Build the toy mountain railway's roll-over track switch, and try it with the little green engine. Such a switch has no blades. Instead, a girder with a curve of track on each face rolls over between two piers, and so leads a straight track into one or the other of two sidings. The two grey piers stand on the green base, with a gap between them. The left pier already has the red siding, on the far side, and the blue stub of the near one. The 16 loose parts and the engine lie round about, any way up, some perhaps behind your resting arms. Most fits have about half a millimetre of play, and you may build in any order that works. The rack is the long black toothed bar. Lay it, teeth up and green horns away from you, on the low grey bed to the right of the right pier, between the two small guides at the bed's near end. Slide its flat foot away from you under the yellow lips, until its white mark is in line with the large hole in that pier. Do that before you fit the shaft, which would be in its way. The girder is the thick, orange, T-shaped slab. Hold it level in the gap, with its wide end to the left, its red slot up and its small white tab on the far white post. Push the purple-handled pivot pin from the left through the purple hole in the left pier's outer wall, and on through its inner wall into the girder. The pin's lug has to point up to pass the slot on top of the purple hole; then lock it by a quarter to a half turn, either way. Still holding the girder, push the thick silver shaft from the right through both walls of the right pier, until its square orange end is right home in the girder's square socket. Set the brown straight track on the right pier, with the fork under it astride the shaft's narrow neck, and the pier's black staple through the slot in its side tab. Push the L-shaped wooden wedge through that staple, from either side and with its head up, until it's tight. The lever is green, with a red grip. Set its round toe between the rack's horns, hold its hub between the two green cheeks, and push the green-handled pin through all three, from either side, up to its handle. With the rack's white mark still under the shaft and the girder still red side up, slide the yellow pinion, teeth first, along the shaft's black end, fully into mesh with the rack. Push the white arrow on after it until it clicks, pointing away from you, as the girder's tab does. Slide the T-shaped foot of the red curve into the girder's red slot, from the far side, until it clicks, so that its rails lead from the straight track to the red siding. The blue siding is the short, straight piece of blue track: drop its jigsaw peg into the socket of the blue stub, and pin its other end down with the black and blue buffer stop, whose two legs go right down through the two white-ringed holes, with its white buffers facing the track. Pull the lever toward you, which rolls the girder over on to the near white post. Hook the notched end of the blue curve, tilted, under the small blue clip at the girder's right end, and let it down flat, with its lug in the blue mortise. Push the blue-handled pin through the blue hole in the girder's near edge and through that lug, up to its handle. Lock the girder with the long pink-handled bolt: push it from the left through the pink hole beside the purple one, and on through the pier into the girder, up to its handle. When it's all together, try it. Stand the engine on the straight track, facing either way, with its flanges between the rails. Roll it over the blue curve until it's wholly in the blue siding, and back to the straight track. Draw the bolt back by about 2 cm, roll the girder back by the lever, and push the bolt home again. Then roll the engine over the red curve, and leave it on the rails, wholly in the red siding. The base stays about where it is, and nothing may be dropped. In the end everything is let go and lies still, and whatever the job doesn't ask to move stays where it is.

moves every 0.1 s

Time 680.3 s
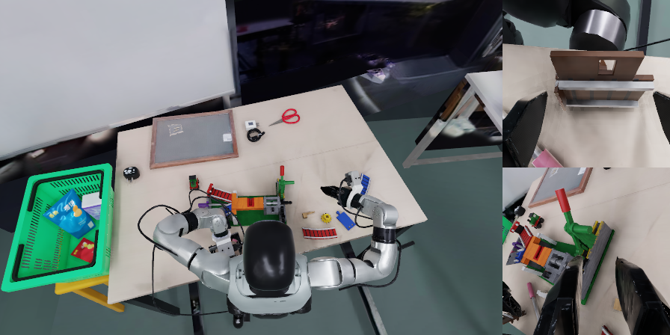C559 R557732364432544559572558539027e587719298 L472770314518584448405501468079e435707317

L499502499
L499502499500501501460
L498502499501501501460
L498501499501501501460
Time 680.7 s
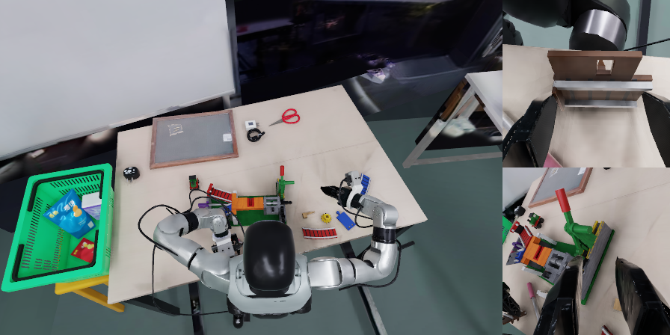C559 R557732364432544559572558539027e587719298 L473770314517584448405501469063e435707317

L498501499500500501460
L499501500500500501460
L499501500500500501460
hold
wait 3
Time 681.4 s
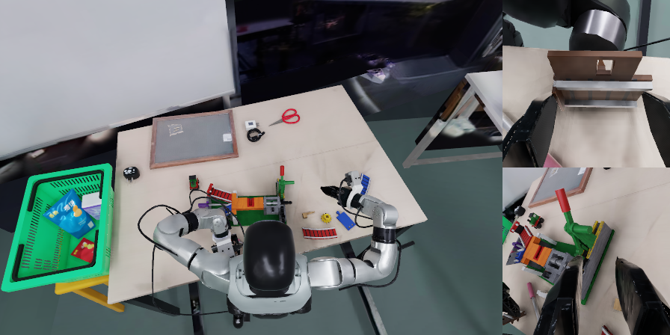C559 R557732364432544559572558539027e587719298 L473770314517584449405501469063e435707317

L499500500500500500514
L499500500500500501510
L499500500500500500507
L502499500
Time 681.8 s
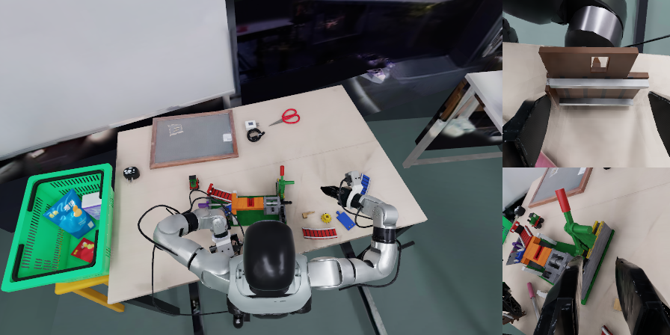C559 R557732364432544559572558539027e587719298 L472771314515585449405499469072e435707317

L502498500
L502499500
L502500499
L502500498
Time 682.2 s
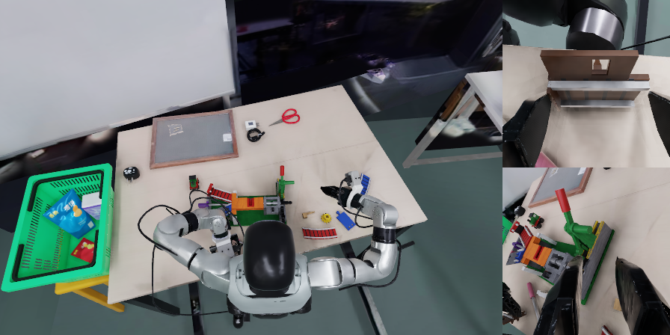C559 R557732364432544559572558539027e587719298 L472771313516584449405500470072e435707317

L501500498
hold
L500501500500500501460
L500501500500500501460
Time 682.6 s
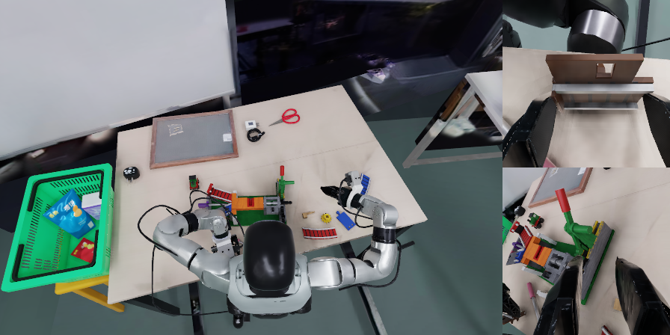C559 R557732364432544559572558539027e587719298 L472771313517584449405500469063e434707317

L499501500500500501460
L500501500500500500460
L500500500500500500460
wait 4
L499490500
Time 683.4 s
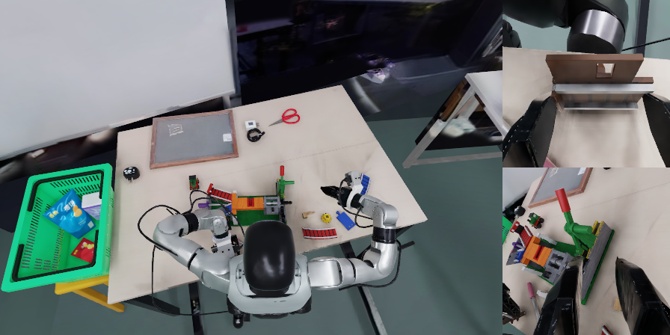C559 R557732364432544559572558539027e587719298 L472771313516584449405500470063e434706317

L499480501
L507469511503501500490
L515465520505501499490
L525465534511502500490
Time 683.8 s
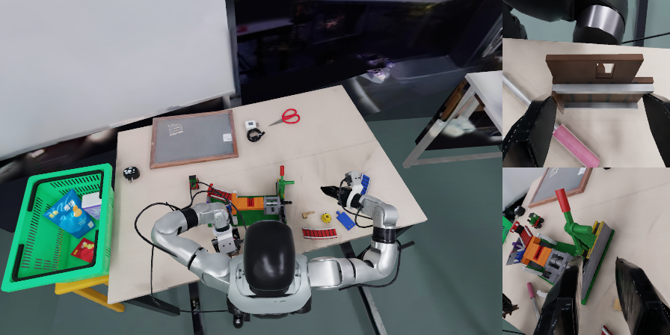C559 R557732364432544559572558539027e587719298 L474761319513588454404500471063e436701317

L531467542514503501490
L535468548518504502490
L535469551520503502490
L537470553523503503490
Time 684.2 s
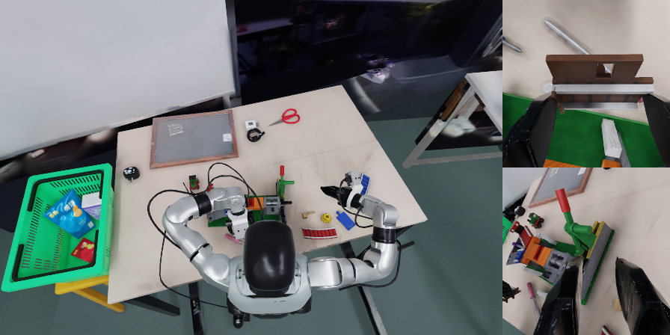C559 R557732364432544559572558539027e587719298 L486751334507596473402501480063e445696326

L538470554525504503490
L539473555530505503490
L538476556534505504490
L538483550537506504490
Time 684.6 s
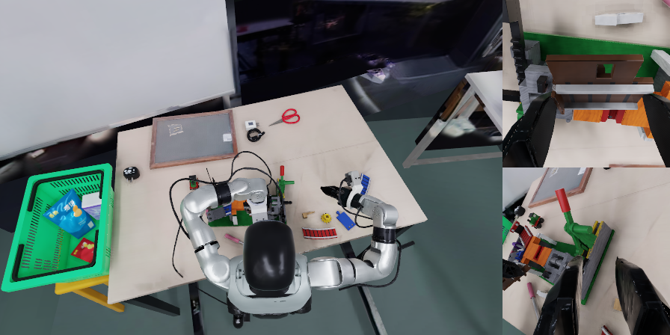C559 R557732364432544559572558539027e587719298 L500744351500600506401501490063e458691332

L537488545538507504490e537484505
L529496533535506504490e531489503
L523504523531505504490
L513509515521503501490
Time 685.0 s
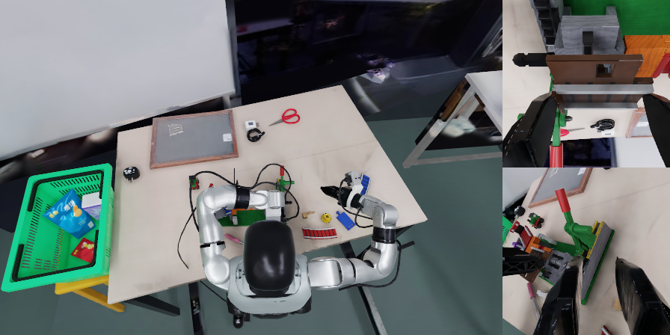C559 R557732364432544559572558539027e587719298 L511745359497591542400497498063e469689334

L508510511514502500490
L503505508507500499490
L503499505504500499490
L502495505503500499490
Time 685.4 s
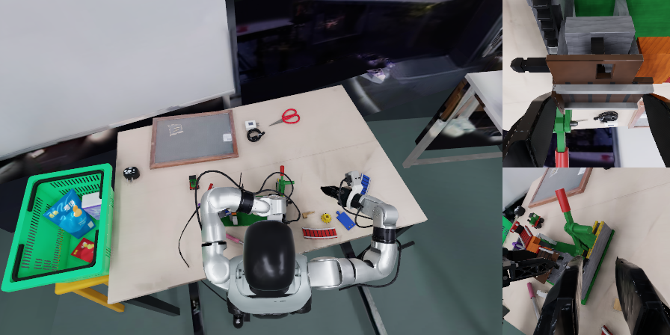C559 R557732364432544559572558539027e587719298 L511748361496588548400497499063e472691335

L502495504
L502495504
L503495504
L502495503
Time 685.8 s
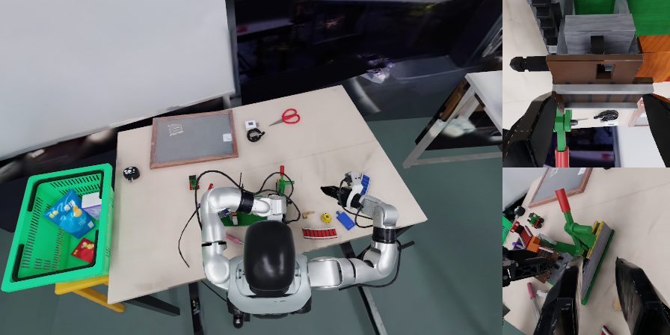C559 R557732364432544559572558539027e587719298 L512748361497587549400497499063e472691335

L502496503
L502497502
L501498501
hold
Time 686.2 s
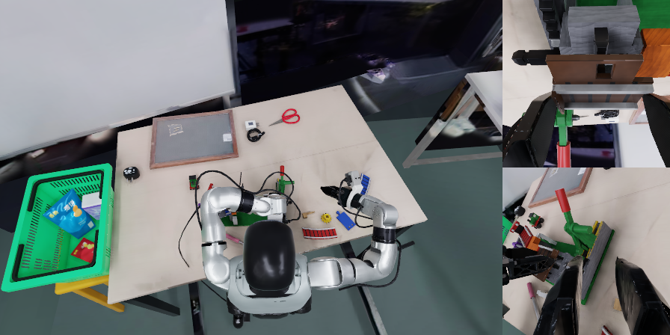C559 R557732364432544559572558539027e587719298 L512747362497586550400497499063e472690335

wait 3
L500502500
L501505500
L501507500
L499509501
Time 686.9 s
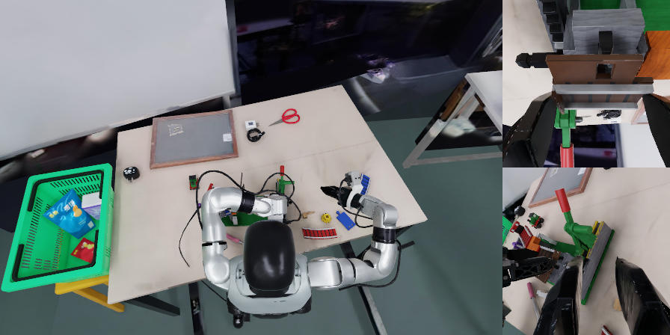C559 R557732364432544559572558539027e587719298 L513748361498586550400498500063e472691335

L498509501
L499509501
L499509500
L499508501
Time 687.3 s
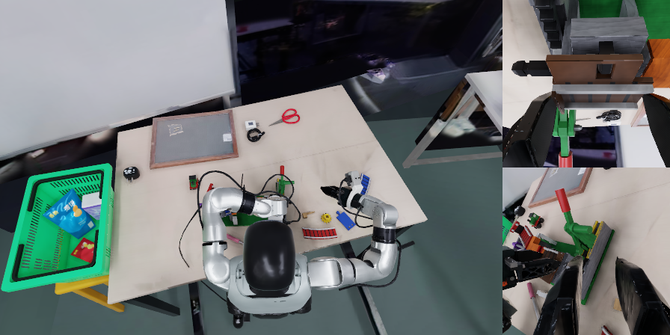C559 R557732364432544559572558539027e587719298 L513750362497586550400497499063e473692335

L499508500
L499509500
L499509499
L499508499
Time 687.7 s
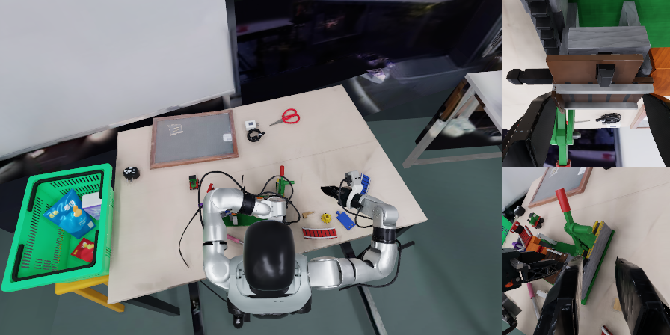C559 R557732364432544559572558539027e587719298 L512752362497586550400498499063e473694336

L499506499
L499504499
L499504499
L499503499
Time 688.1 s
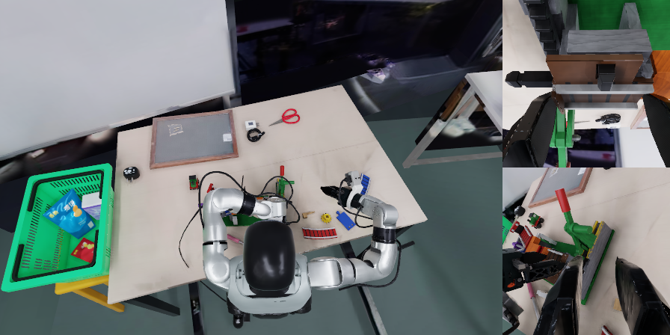C559 R557732364432544559572558539027e587719298 L512753362497586551400498499063e473694336

L499503499
L499502499
L500502499
L500502499
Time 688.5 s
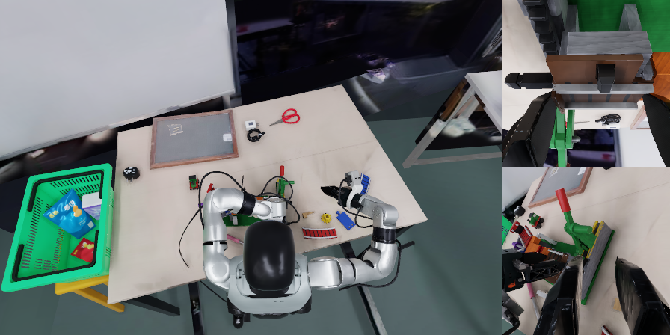C559 R557732364432544559572558539027e587719298 L512753362497586551400498499063e473694336

L500502499
L499502499
L499502499
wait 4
L499501499499500500514
L500501499499500500509
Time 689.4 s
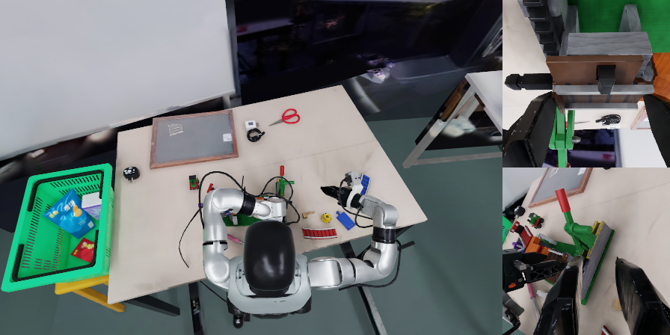C559 R557732364432544559572558539027e587719298 L513753362498586551400499499067e473694336

L500501499499500500506
L497501499
L497501499
L497501499
L498501500
hold
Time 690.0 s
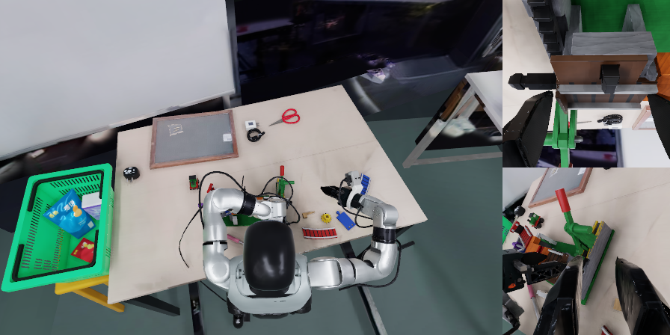C559 R557732364432544559572558539027e587719298 L513753362499586551400499500071e473694336

hold
hold
R501502508502498493511 L498492495
R503504516504495486511 L497485490
R507510523505491476506 L497479491500497497500
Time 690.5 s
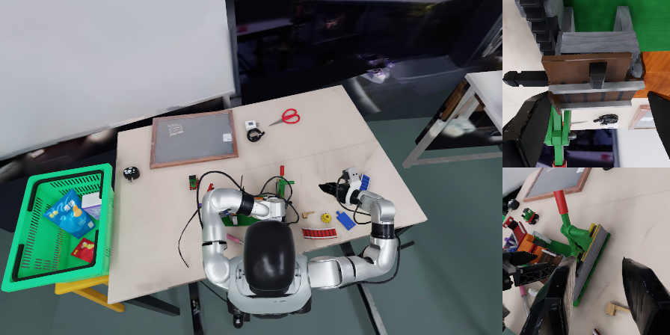C559 R557731367433546558574551544037e587718300 L511752361497587550400497498071e472694336

R509517525505489470500 L493477494499494496500
R509523521505485466500 L480477501495485493500
R508525516505482465500 L468475506493478490500
R507525509505478465500 L462475511491472486500
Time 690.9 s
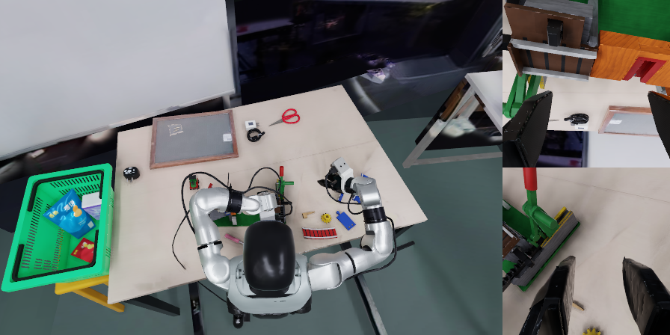C559 R557736375443564551577519561037e585711309 L502745360493590544402502481071e463690334

R505523505505476465500 L467478509490472483500
R504522500505475466500 L464481510489470482500
R503520497505474467500 L463482510489468482500
R500519492504471469500 L463483509489468482500
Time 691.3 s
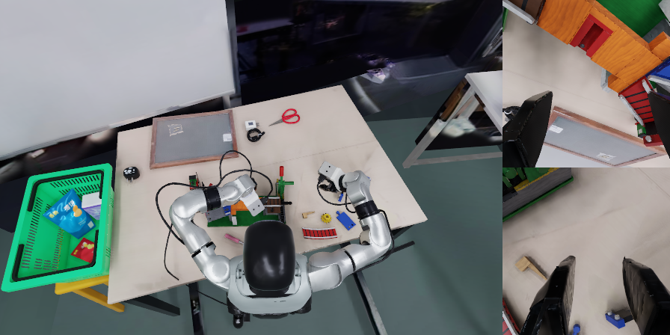C559 R558743375458581541556488582037e583708312 L486741362495596527418512443071e449690328

R499518490503470469500 L464484509489468483500
R500518486502469469500 L464486508489468483500
R500517484502469469500 L464487507489468483500
R502517481502470469500 L465488506489467482500
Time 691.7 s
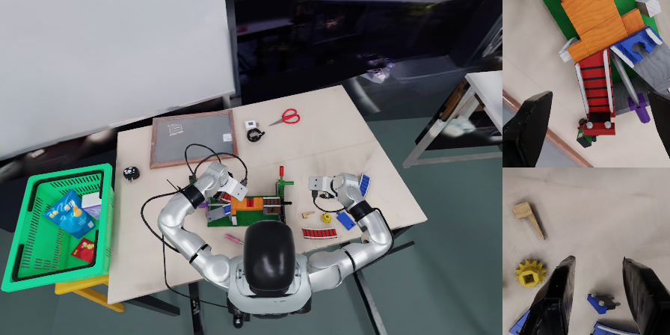C559 R558751368479594529510473596037e583706313 L468739363506600507456509411071e441691321

R502517480501470469500 L466489505490467482500
R504516479501470469500 L466490504490467482500
R505516478501470469500 L467490503491466483500
R507515477502471468500 L469490501491466483500e495498493
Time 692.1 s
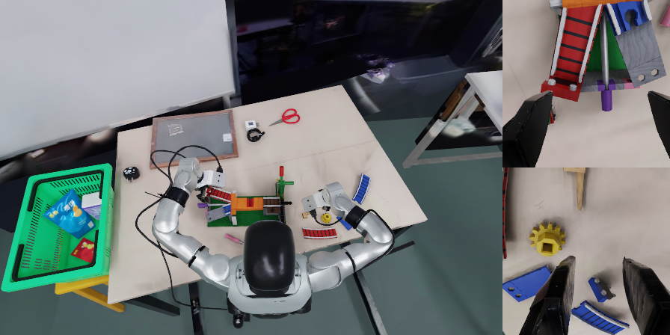C559 R560758359505597525467478592037e584705312 L455738361523597497497498400071e437693318

R506513477502471468500 L470491500491465482500
R506510478503474470500 L471493498492465482500
R505509479504477473500 L472493498493465482500
R504506484504482479500 L475492496494465482500
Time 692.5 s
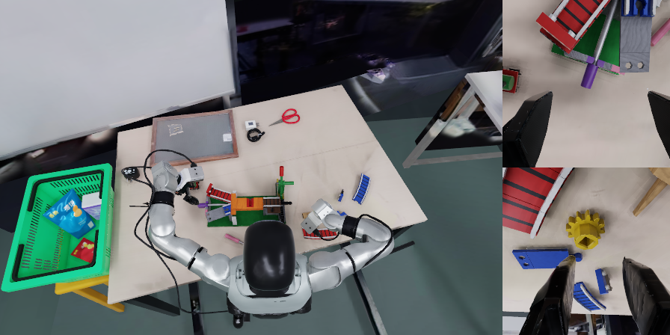C559 R563762351527591530438492578037e584706311 L445737359540592498532484407071e435694315

R501505488503486484500 L477491497494464481500
R499503494503492491500 L480490496496464481500
R498501498502496496500 L482490495497464481500
L487490494499467482500
